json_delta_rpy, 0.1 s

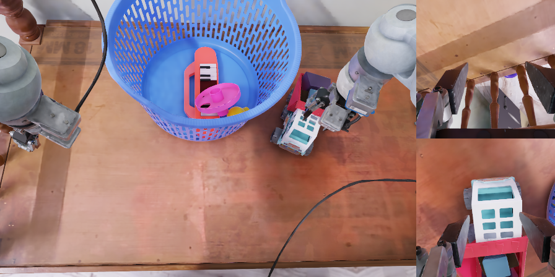R 442 -298 189, -4 8 -100, 44 90 6, 55. L 389 306 259, 17 24 -96, -91 41 -6, 59. Camera 144 2 865, 35 -5 -93, -1 -100 5

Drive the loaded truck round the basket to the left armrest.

{"right": {"position": {"x": -0.3, "y": 0.3, "z": -0.5}, "grip": 0.59}, "left": {"grip": 0.60}}
